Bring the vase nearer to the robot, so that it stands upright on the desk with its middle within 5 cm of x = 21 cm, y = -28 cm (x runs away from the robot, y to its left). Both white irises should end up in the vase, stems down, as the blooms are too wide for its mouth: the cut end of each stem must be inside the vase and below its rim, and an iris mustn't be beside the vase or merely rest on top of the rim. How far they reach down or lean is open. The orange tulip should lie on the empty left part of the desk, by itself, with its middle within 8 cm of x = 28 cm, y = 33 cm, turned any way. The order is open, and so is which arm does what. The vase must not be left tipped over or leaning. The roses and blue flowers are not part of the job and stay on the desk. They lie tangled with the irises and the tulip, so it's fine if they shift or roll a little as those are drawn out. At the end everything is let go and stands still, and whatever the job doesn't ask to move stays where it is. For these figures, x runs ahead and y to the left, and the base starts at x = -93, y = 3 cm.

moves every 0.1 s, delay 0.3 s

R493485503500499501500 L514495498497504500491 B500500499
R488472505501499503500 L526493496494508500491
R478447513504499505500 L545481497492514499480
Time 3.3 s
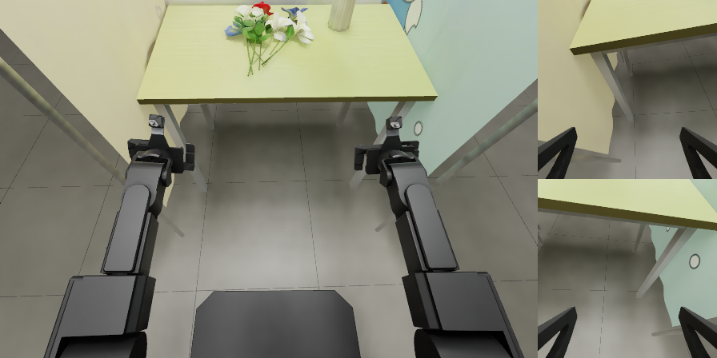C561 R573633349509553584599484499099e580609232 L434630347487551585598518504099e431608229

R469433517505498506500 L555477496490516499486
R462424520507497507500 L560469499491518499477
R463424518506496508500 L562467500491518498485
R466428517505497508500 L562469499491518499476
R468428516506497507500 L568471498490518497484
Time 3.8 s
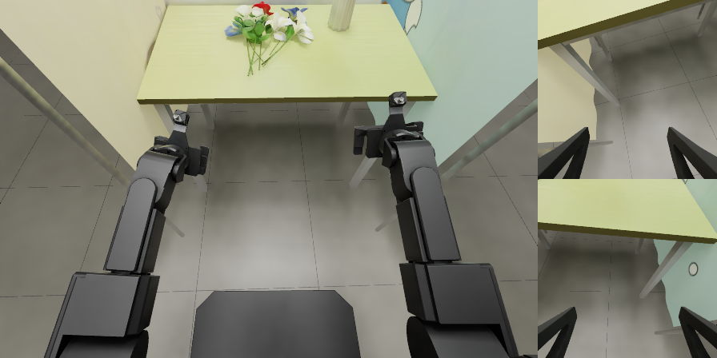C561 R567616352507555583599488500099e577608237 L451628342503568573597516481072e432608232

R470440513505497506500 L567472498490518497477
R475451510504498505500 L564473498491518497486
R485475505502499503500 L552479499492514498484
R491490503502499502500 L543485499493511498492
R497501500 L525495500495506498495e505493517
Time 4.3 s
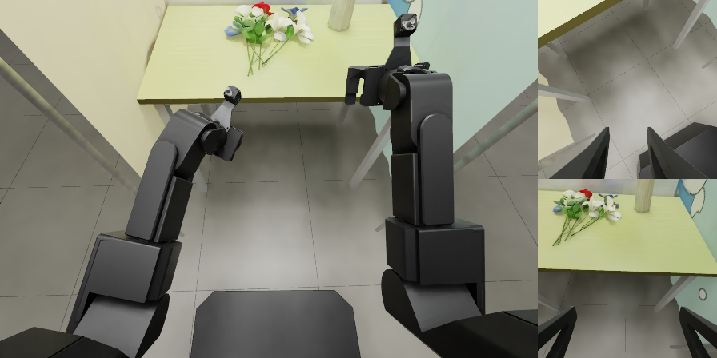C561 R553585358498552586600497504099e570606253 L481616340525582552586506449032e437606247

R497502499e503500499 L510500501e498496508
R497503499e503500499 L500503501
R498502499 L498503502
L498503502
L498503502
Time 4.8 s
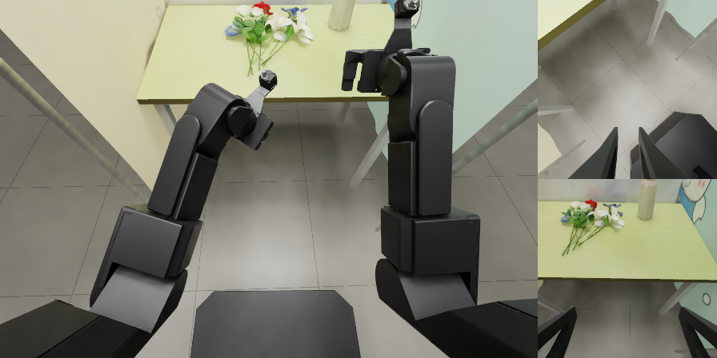C561 R551580359497550587600499504099e569604257 L496610339534584541578499437020e443603257

L498502502
L499500502
hold
B505499500
B510498500
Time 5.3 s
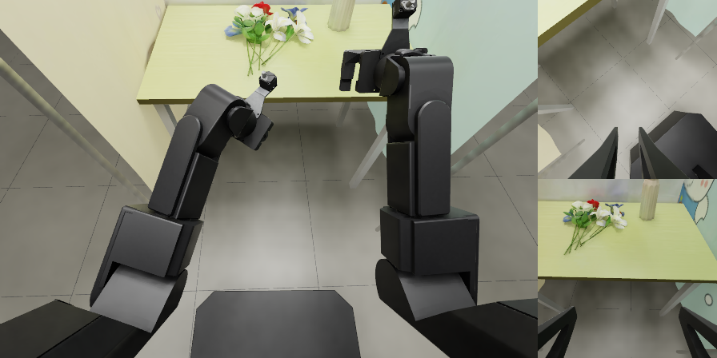C561 R550580359496550587600500505099e569604258 L496611339534585541578499437020e443603257

B515497500
B518496500
B520496500
B520496500
B520496500
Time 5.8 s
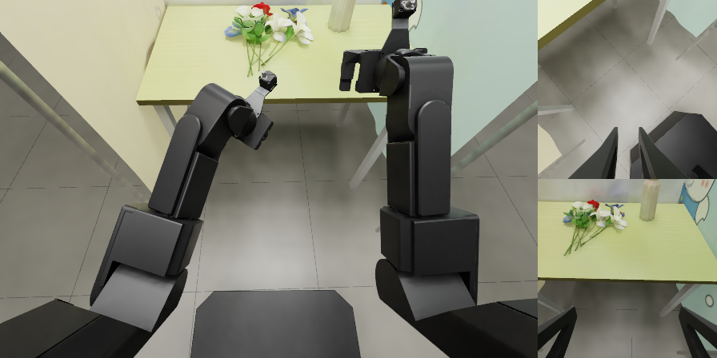C561 R550580360496550587600500505099e569604258 L496611340534585541578499437020e443603258

B520496500
B520495500
B520495500
B520495500
B520496500
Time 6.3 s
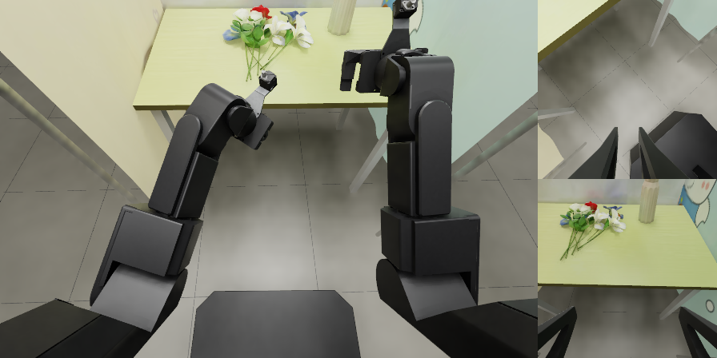C560 R548577360498550587600500503099e565602257 L494608340535585540577499436020e439601260

B520496500
B520496500
B520496500
B520495500
B520495500
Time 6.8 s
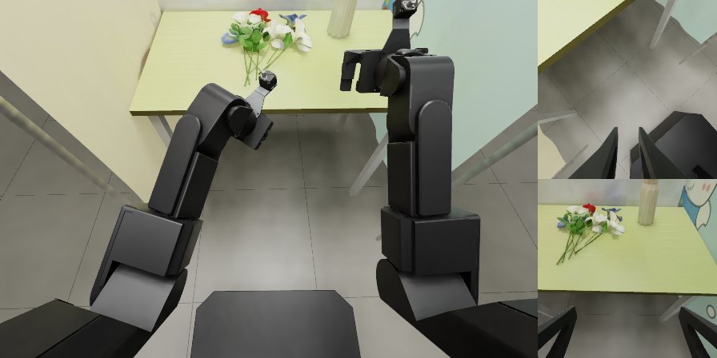C560 R553576363497550587600500504099e571600261 L498606343534585540577499437020e445599262

B520495500
B520496500
B521496500
B521496500
B521496500
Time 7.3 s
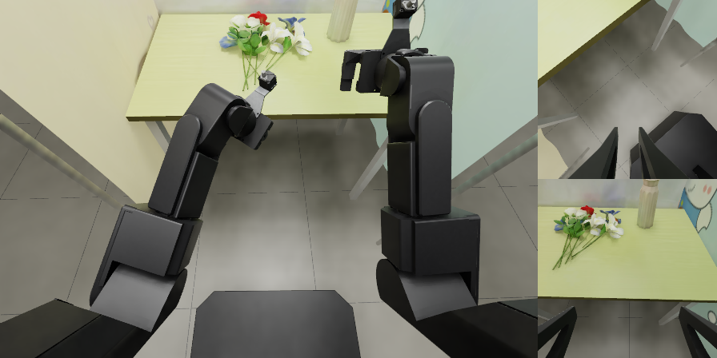C561 R556579363497550587600500503099e574603261 L502610343535585540577499436020e448602262

B520495500
B520495500
B520495500
B520496500
B520496500
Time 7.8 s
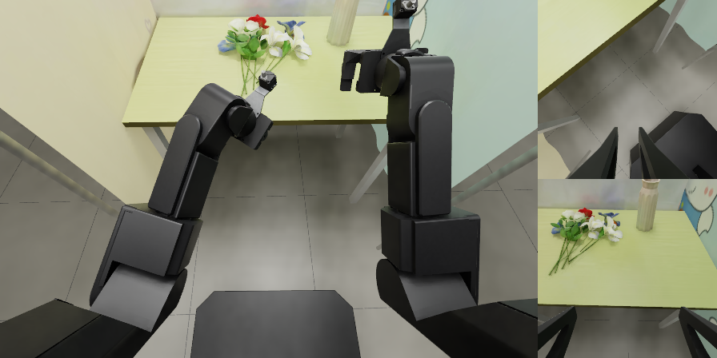C561 R550578359496550587600500505099e569603258 L495609339534585541578499438020e443602257

B520496500
B520496500
B520496500
B520496500
B520495500
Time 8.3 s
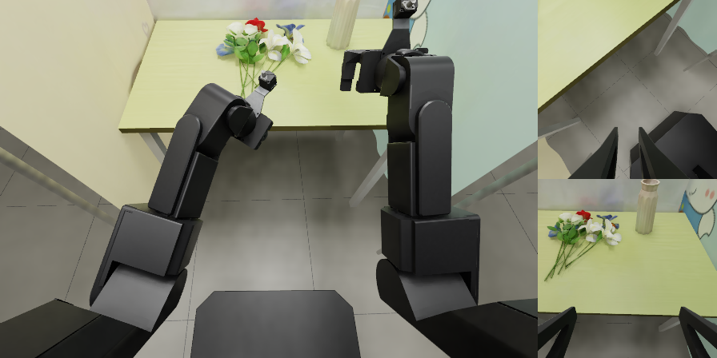C560 R551578363496550587600500505099e570602262 L497609343534585541578499437020e444601262

B520495500
B520495500
B520495500
B520496500
B520496500
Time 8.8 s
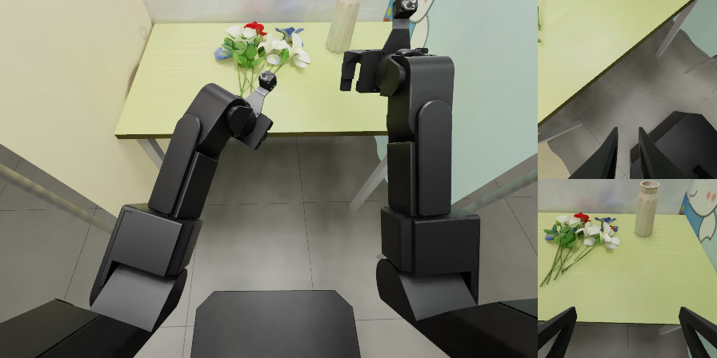C560 R546580364496550587600500505099e565604262 L492611344534585541578499438020e439603262

B520496500
B520496500
B520496500
B520495500
B520495500
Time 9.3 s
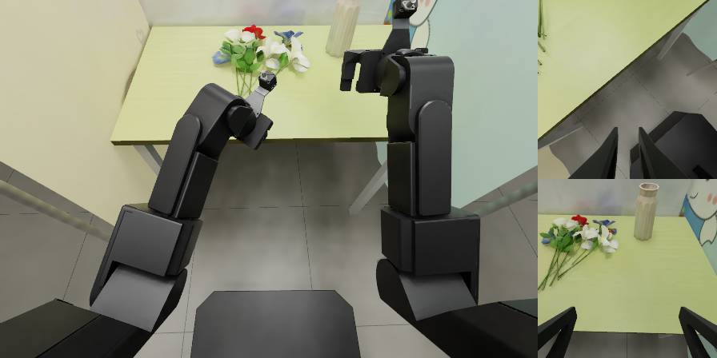C561 R548576361497550587600500504099e567601259 L494607342534585541577499437020e440600260

B521495500
B521496500
B521496500
B520496500
B520496500
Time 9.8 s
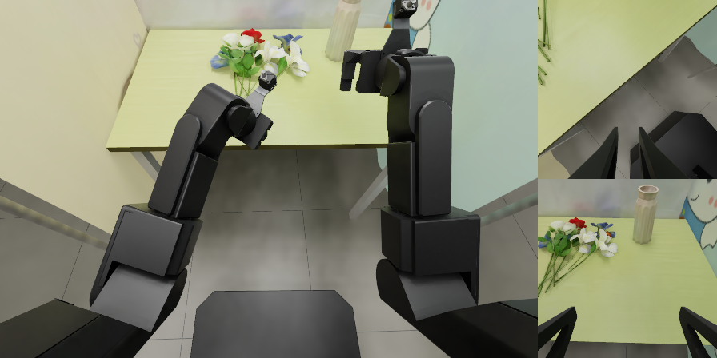C560 R548577362498550587600500503099e565602260 L493608343535585540577499436020e439601262

B520495500
B520495500
B520495500
B520496500
B520496500
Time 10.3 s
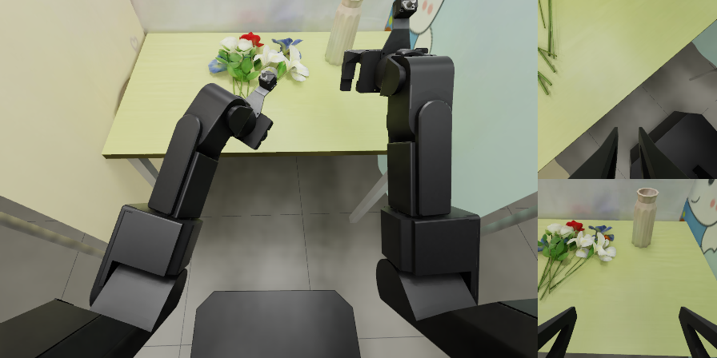C560 R549577361497550587600500504099e567602259 L495608342534585540577499436020e441601260

B520496500
B520496500
B520495500
B520495500
B520495500
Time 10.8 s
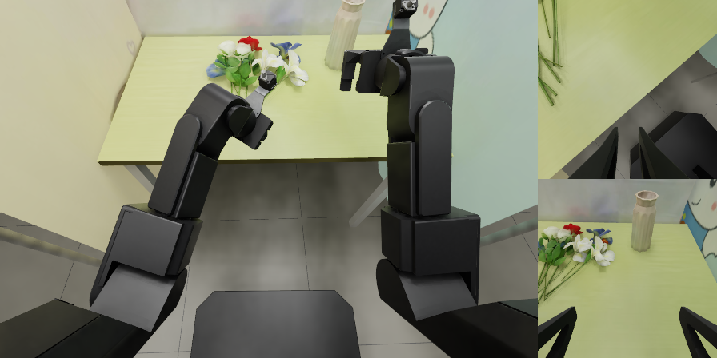C560 R556578365497550587600500503099e574603263 L502609345534585540577499436020e448602264

B520496500
B520496500
B520496500
B521496500
B521495500
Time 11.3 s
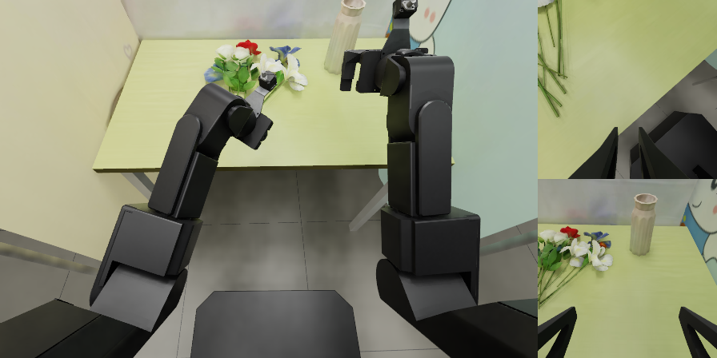C561 R555575359498550587600500503099e571600257 L500606341535585540576499436020e445599260

B521495500
B520495500
B520496500
B520496500
B520496500
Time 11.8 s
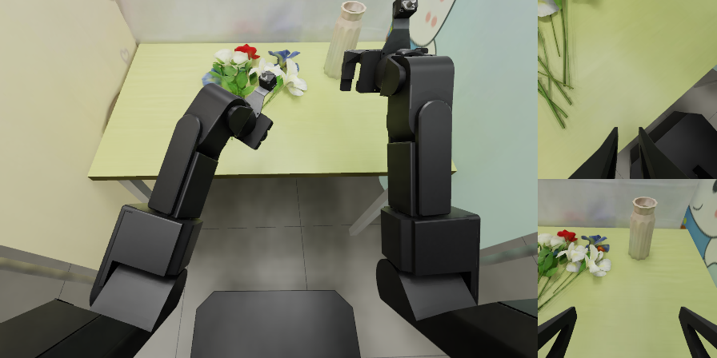C560 R550576363496550587600500505099e569601261 L496607343534585541578499437020e443600261

B520496500
B520496500
B520495500
B520495500
B520495500
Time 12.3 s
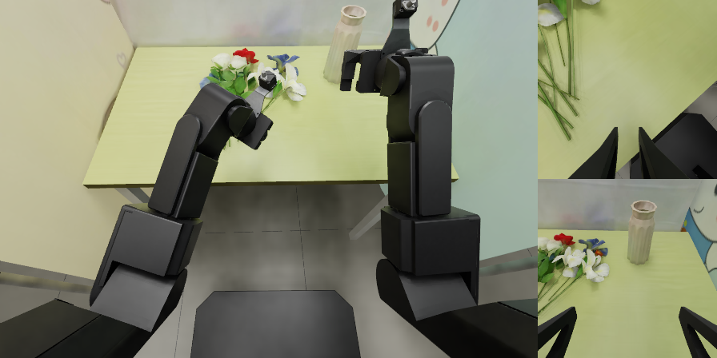C560 R548580360496550587600500505099e567605258 L494611340534585541578499437020e441604258

B520496500
B520496500
B520496500
B520496500
B520495500
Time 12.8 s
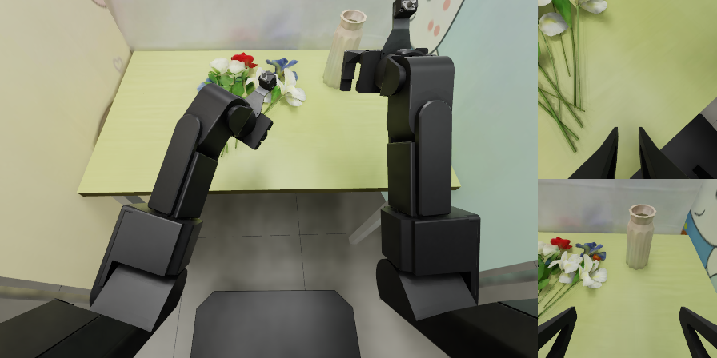C560 R550579362497550587600500504099e568603260 L495610343534585540577499436020e442602261

B520495500
B520495500
B520496500
B520496500
B520496500
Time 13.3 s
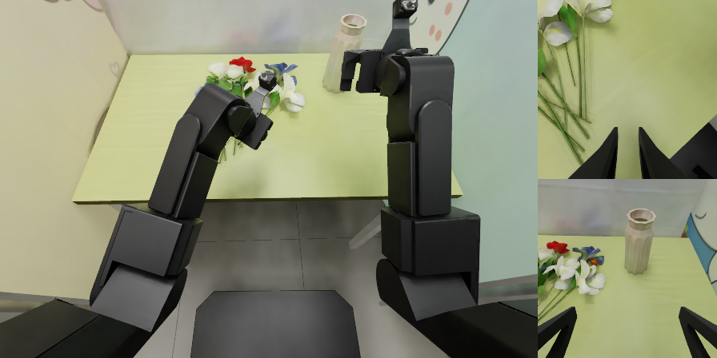C559 R549580365498550587600500503099e566604263 L494611346535585540577499436020e440603265

B520496500
B520495500
B521495500
B521495500
B521496500
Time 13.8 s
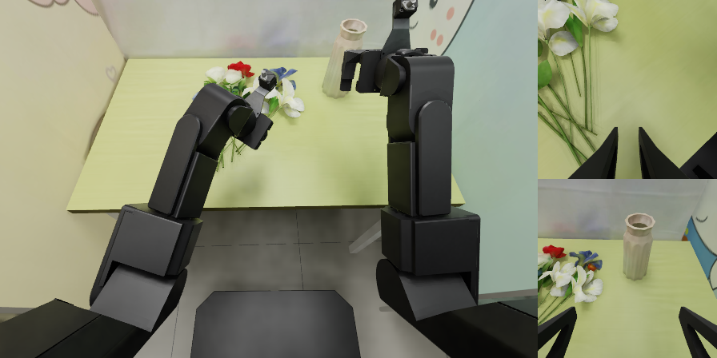C561 R546579360496550587600500504099e565604258 L492610340534585541578499437020e439603259

B520496500
B520496500
B520496500
B520496500
B520495500
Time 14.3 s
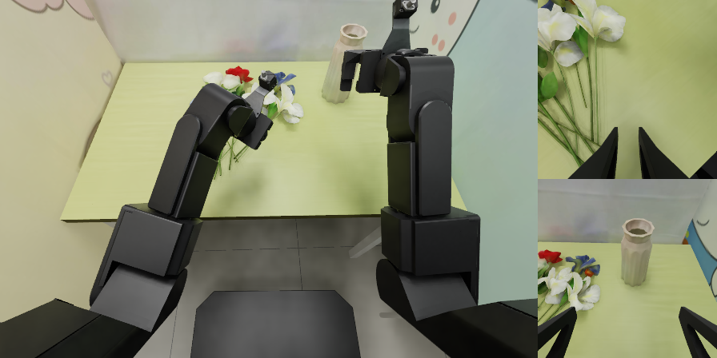C560 R552578361497550587600500503099e569603259 L497609342535585540577499436020e443602261

B520495500
B520495500
B520496500
B520496500
B520496500
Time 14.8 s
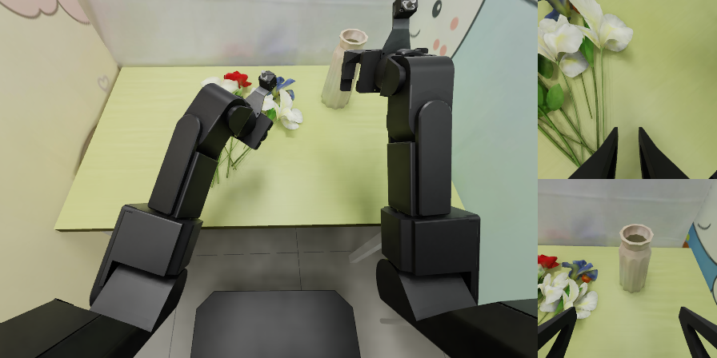C560 R552577362497550587600500504099e570601260 L497608342534585540577499437020e444600261

B520496500
B520495500
B520495500
B520495500
B520496500
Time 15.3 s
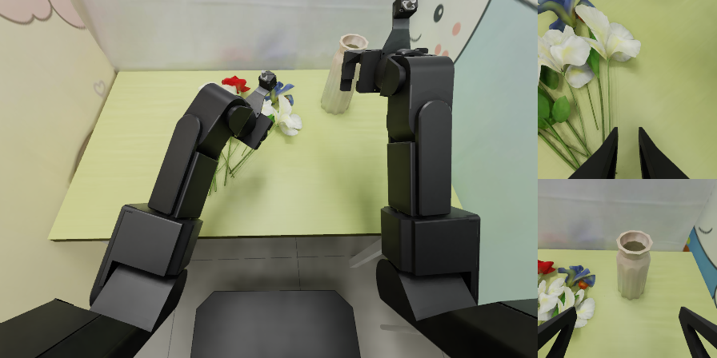C561 R551578360496550587600500504099e570603258 L497609340534585541578499437020e444602259

B520496500
B520496500
B520496500
B516496500
B511497500
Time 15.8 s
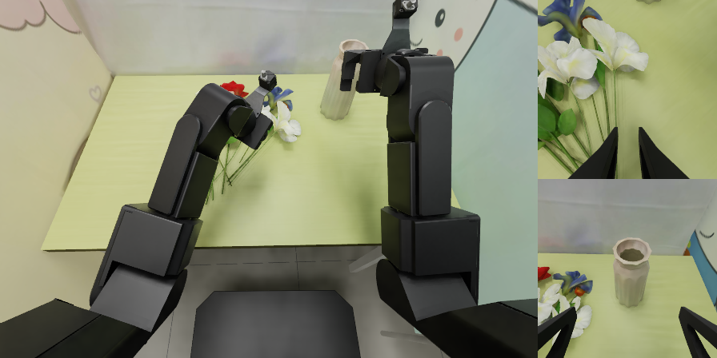C561 R550578363497550587600500504099e569602261 L496608343534585541577499437020e443601261

B506498500
hold
hold
hold
R500505512 L502511506497500503500
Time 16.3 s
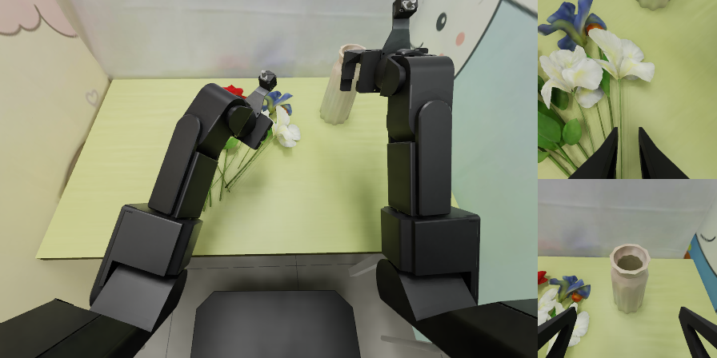C560 R551578360496550587600500505099e570602258 L497609340534585541578499437020e444601259

R500510523 L505523512493499506500
R501518534 L508531516491499508500
R501515541 L510534515490500508500e504486527
R501515540499499501500 L516532513489500507500e507484529
R501517536 L514531513489501508500
R503516529 L509520507493500504500
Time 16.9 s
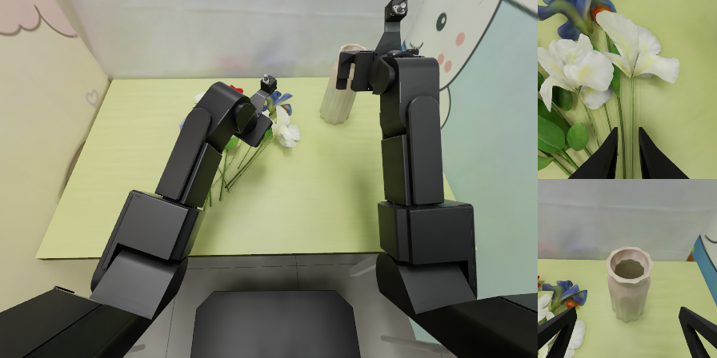C560 R551582368496549587600500504099e570601261 L495617345525590535580501439020e444598264

R502512525 L510509500497500501500
R501509522 L510502497
R500509521 L510500497e496496504
R500505514 L510500496e496496504
R500501508e503494508 L505500498
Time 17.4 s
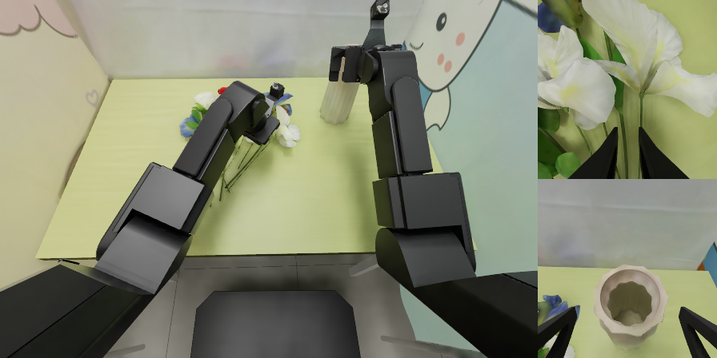C560 R550589381495549587600500506099e569596269 L496626350517595525580501440020e445593273

R499496504 L499498502
R501495504
R501494504
R501494504
R501496504
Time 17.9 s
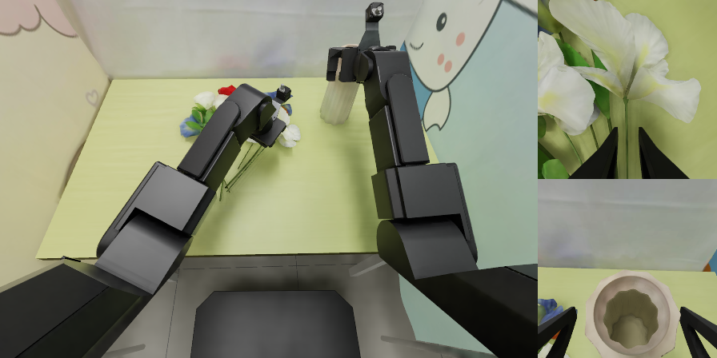C560 R550592385494550586600501506099e570595272 L500626349518595524579501439020e446593273

R501499502
hold
hold
hold
hold
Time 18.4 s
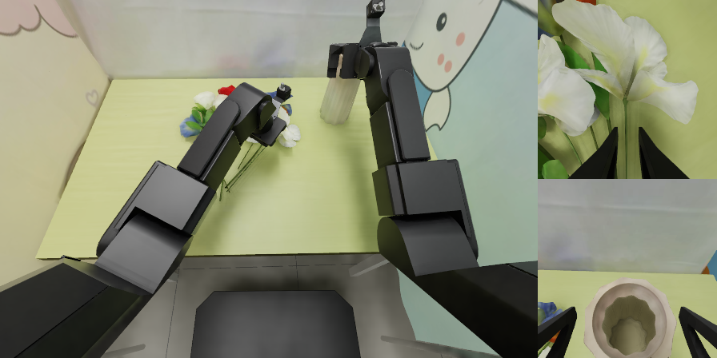C560 R550591386495550587600500506099e570594273 L501626349519595524579500439020e446593274

hold
hold
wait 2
R500499500500500500460 L501507501499500501500
R501499500500500500460 L501514502497500501500
R501499500500500500460 L500520502496500502500
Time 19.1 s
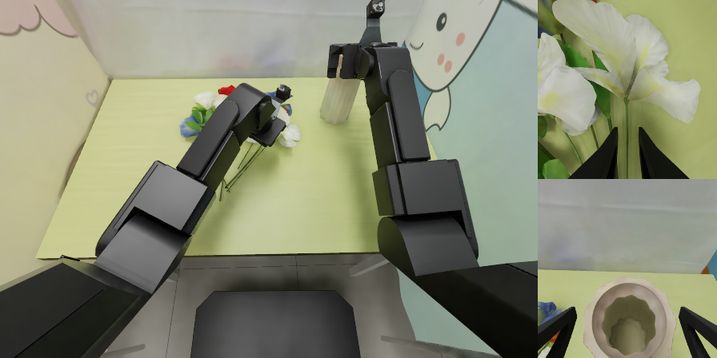C560 R550591386495550587600500506099e570594273 L500626349519595524579500439020e445592274

R501499500500500500460 L503522501495500503500
R500499500500500500460 L504515498496501502500e502495507
R501499500500500500460 L504507498e500496505
R501487498500500500460 L505501499500501500480
R501475495 L501501500500500500480
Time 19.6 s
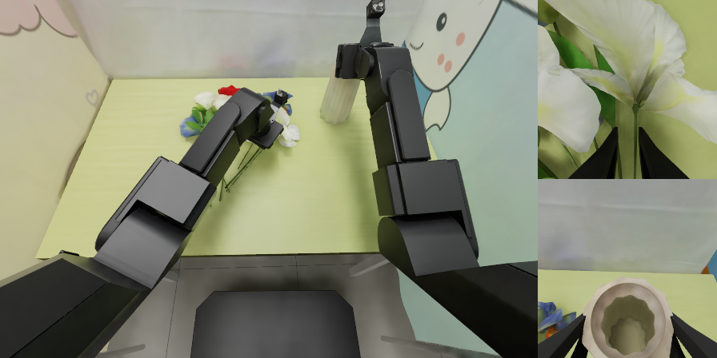C560 R550591386495550587600500506063e570594273 L499632351516596521580500440020e445591276

R503476479502498500490 L502490501505500497493
R506480464504497500490 L504478503511500493500
R510492452503497500490 L504466504515500489500
R509506447500496500490 L503465501515500488500e483507486
R510501453501497500490 L502455502518500486499e481507484
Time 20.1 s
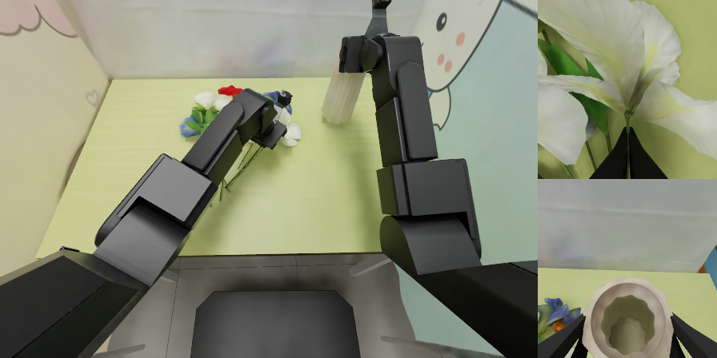C560 R551584382493551586600500508063e572594272 L501630352519595524579500438001e445591276

R510494460503498500490 L502445503522500486499
R507500474503499500490 L510438501522501484499
R504509485 L514436501521502483499
R503515493 L517445503515503487499
R503517496 L519458501509504492500
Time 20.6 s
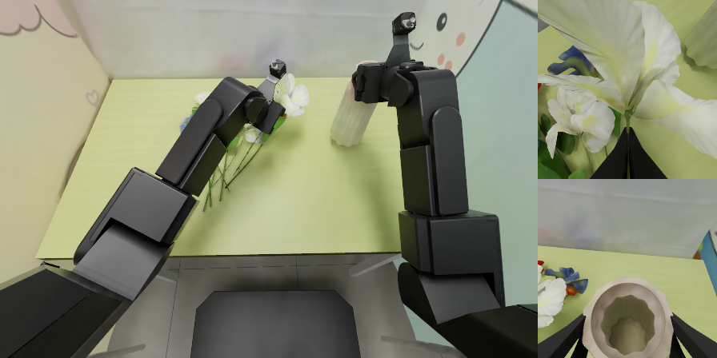C560 R554586362488550586599500514063e578601256 L504608355539576552579502439001e438593271

R503515496 L515476501504503496500
R503511496 L509484501502501497500
R503505497499501501538 L508491498
R503503498499501501538 L508495497
R503503498499501500534 L508495497
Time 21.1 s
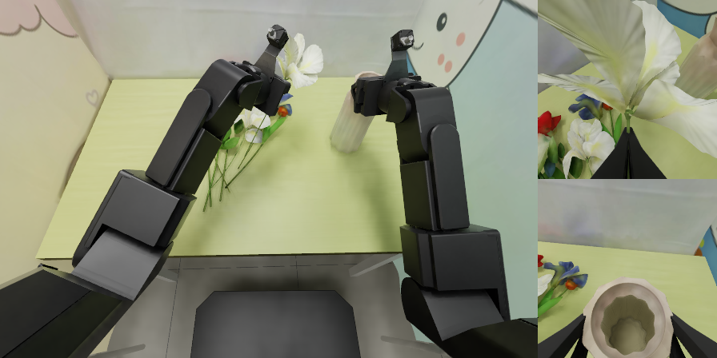C560 R554590359487549586599500515063e579603251 L508592357549560563577503437000e438593270

R502503498500501500513 L508495497
R502503498 L506496497
R500504497 L503497498
R500502499
hold
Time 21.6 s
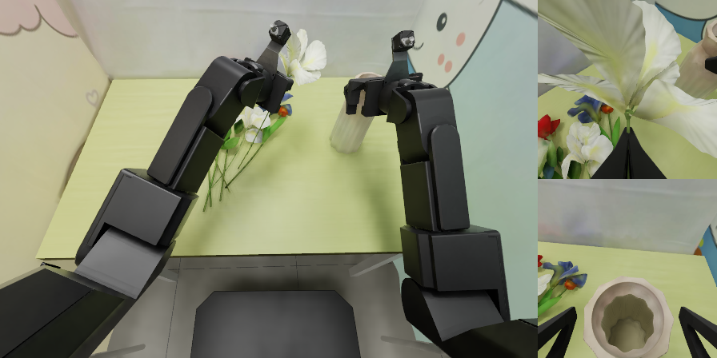C560 R555591359488549586599500514099e579603250 L509589357551558563577502436000e439593271

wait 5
R501492487 L509487502503502498500
R503485474 L518473505505504496500
R510479457505498501500 L529454507508506493500
R518478448509496502500 L535440511511506491500
R535491444514494502500 L538437511511507490500
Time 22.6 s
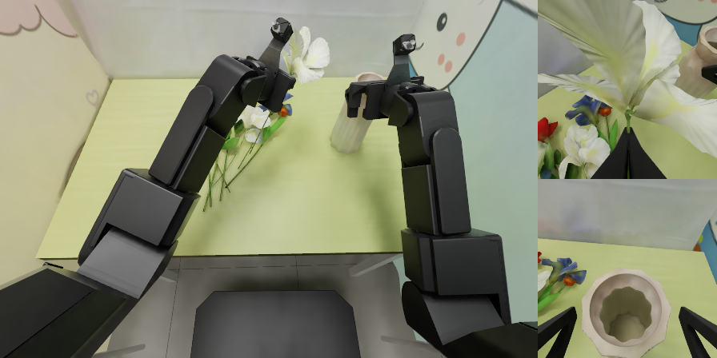C560 R556591356488551585599500514099e580604246 L511587357553557563576501435000e441593272

R542500445519491503500 L538440510510508490500
R548512445516492501500 L536441513510507491500
R546513448515493501500 L535445515509506492500
R537511460512494502500 L543454512508509492500e517466531
R532515469508496502500 L551461509507512492500e517462531
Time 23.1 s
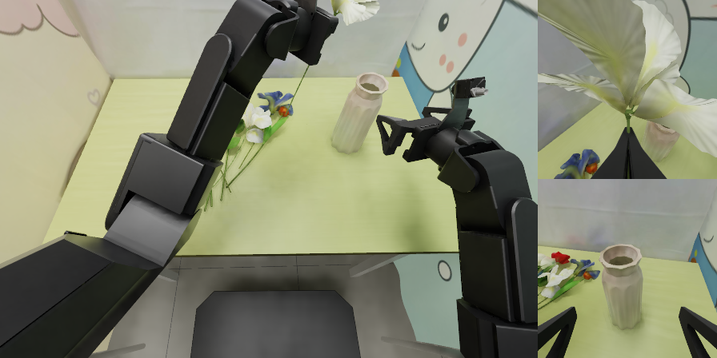C560 R567586332474526593596503527099e592602218 L530557360569533564567502426000e451585284

R519510485503498501500 L559486506504514498500
R510508496 L567502501501517498500
R502500501 L559513500499515499500
R501498502 L544517504498511501500e514467517
R501498502 L520515508498504502500e501477512
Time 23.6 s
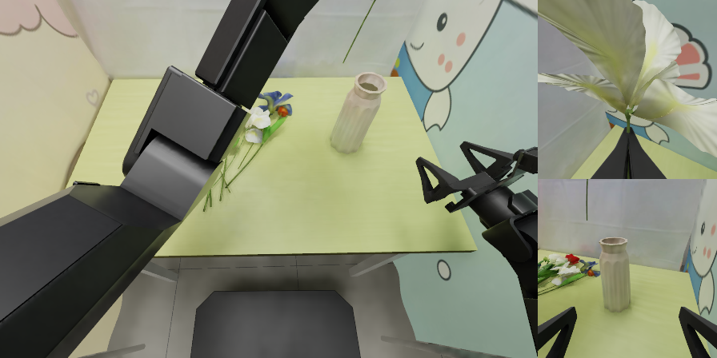C560 R580590315465508593594500535099e603592194 L554534362586510550550504413000e460570297

R501498502 L503515510500499506500
L495510509500498503500
L494510508500498503500
L494510508499498503500
L495509507
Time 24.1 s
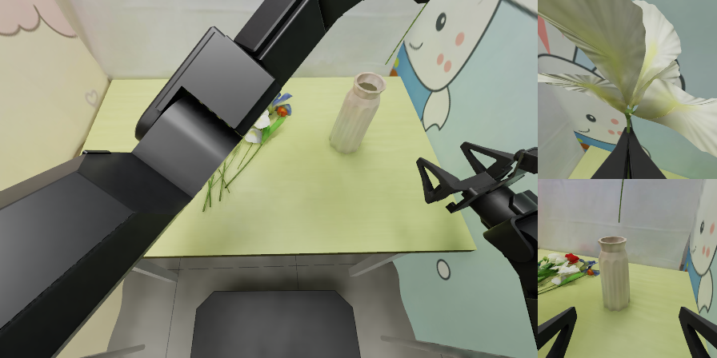C560 R581590315465509593593500536099e604592194 L571534361593508536535504407000e468560302

L497507505
L498505503
L498502502
L498501502
L498501502
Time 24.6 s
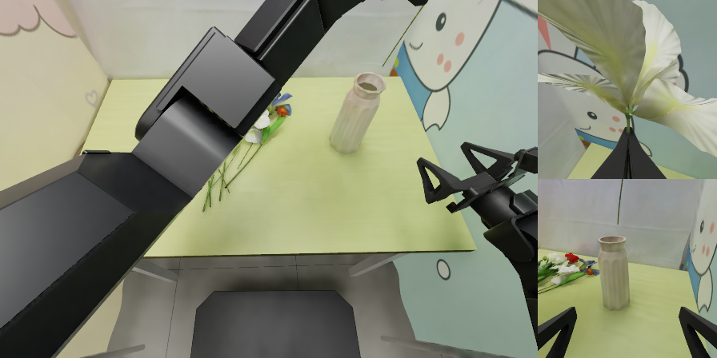C560 R581590316465509593593500535099e604592194 L571536362593509536536503407000e467560302

L498502501
L499501501
hold
hold
L499501501
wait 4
L496513499499500501500
L493526498499500503500
L490536497
L491541494e482515493
L492543492e483514493
L493543492
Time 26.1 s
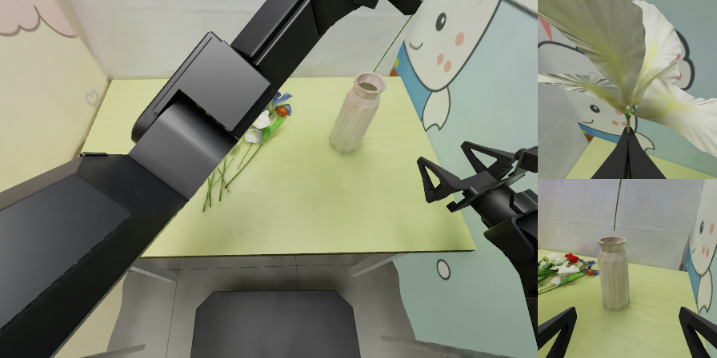C560 R581590316465509593593500536099e604592194 L569540363592512537537504407000e466561302

L495544492
L497547492
L495542496
L493537498
L495527499
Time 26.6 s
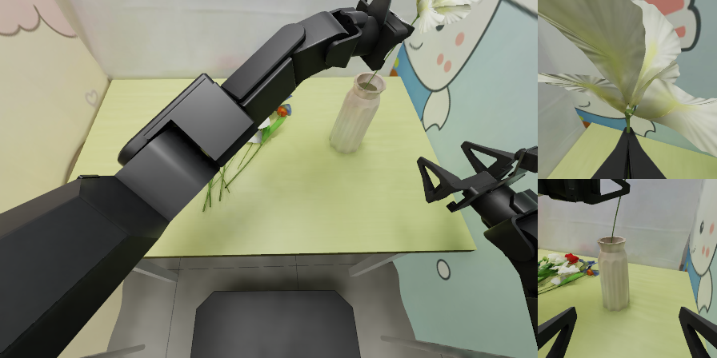C560 R581590316465509593593500536099e604592194 L565561361592512537537505407000e459568298

L497524498e495501499
L499514498e496499501
L499507499
L500498500
L501497500
